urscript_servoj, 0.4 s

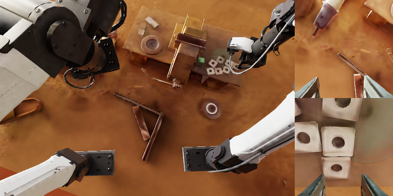R joints -24 122 91 -59 0 -93, 366 -398 137, 1 0 -100, 93 -36 1, 41. L joints -29 80 77 -69 -17 -41, 281 128 306, 39 11 -92, 25 -97 -1, 50. Camera 82 11 650, 27 -2 -96, -4 -100 1
servoj([-0.4276, 2.1216, 1.5907, -1.0264, -0.0017, -1.6312]) # right
rq_move(149) # right
servoj([-0.5063, 1.4041, 1.3379, -1.2020, -0.2880, -0.7231]) # left
rq_move(126) # left

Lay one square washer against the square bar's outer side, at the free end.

servoj([-0.4113, 2.1173, 1.5536, -1.0110, 0.0058, -1.6296]) # right
rq_move(124) # left
